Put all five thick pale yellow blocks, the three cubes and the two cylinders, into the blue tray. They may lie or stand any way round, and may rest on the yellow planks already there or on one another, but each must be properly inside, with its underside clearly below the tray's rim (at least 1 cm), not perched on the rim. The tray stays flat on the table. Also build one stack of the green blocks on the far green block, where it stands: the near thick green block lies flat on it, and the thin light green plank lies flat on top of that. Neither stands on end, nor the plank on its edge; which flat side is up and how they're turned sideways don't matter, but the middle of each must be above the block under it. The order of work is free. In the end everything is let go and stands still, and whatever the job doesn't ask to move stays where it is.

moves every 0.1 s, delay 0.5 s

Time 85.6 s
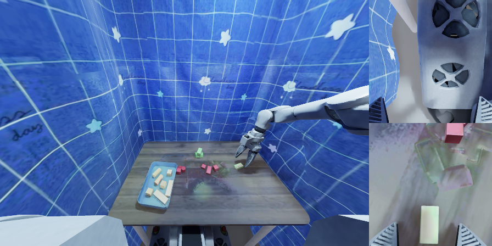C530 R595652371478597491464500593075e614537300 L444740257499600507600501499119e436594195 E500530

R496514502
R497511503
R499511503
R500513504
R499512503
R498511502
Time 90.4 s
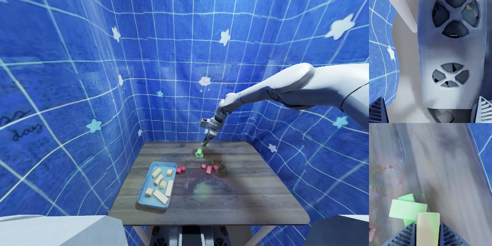C530 R534642404473595512528496596029e584526320 L444740257499600507600501499119e436594195 E500530

R505501499
R505501499
R506501499
R504500500
R502500500
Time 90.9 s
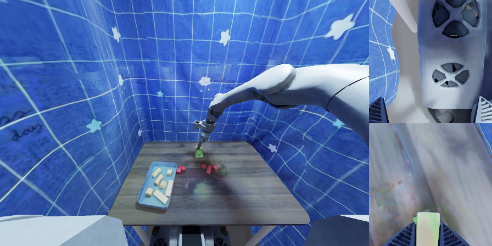C530 R525645399476597509537500593029e575526322 L444740257499600507600501499119e436594195 E500530

hold
hold
hold
R500504500
R500507500
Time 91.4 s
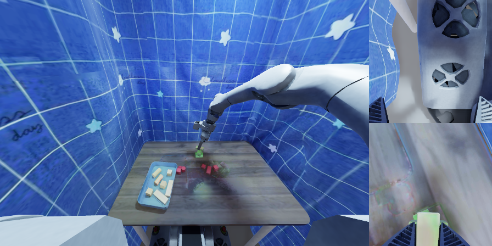C530 R526645399477597509537500593029e575526322 L444740257499600507600501499119e436594195 E500530

R500509499
R500509499
R499506500
R499503501
R499501502501499500519
R499501502501499500519
R499501501501500500514
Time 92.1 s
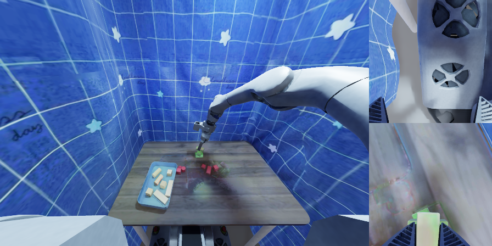C530 R526647399478597508538501593029e575527322 L444740257499600507600501499119e436594195 E500530

hold
hold
hold
hold
R499492501
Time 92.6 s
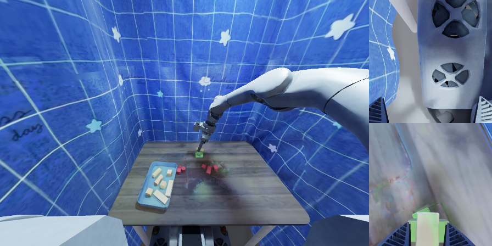C530 R526648399478597509537500593044e575528322 L444740257499600507600501499119e436594195 E500530

R499484500
R511471495500500500540
R524462489499500500540
R533457489500501500540
R534456489500501499538
R521473495500500499526
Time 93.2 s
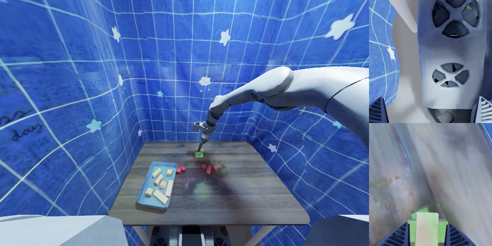C530 R526646399478597509537500593046e576526322 L444740257499600507600501499119e436594195 E500530

R508489499500500500510
R503499498
R502500499
R502500499
R502500499
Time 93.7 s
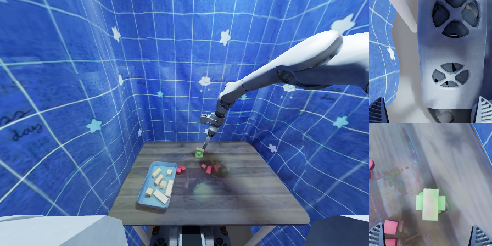C530 R537629394477597509537500593113e586511318 L444740257499600507600501499119e436594195 E500530

hold
hold
hold
hold
hold
hold
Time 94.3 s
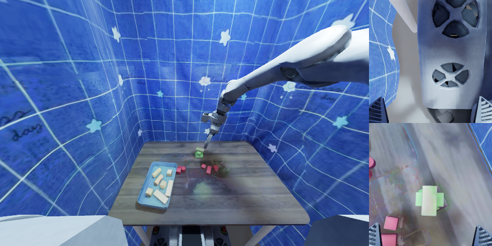C530 R538628394477597508537501593118e587509317 L444740257499600507600501499119e436594195 E500530

hold
hold
hold
hold
hold
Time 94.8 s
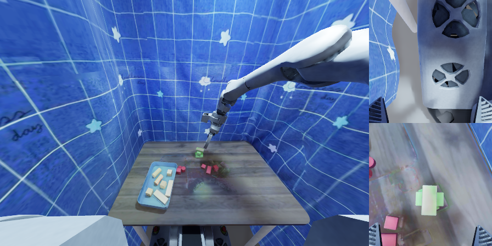C530 R538628394477597508537501593118e587509317 L444740257499600507600501499119e436594195 E500530

hold
hold
hold
hold
hold
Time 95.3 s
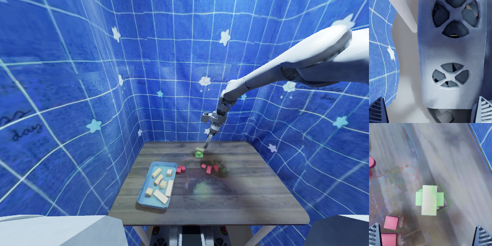C530 R538628394477597508537501593118e587509317 L444740257499600507600501499119e436594195 E500530

done
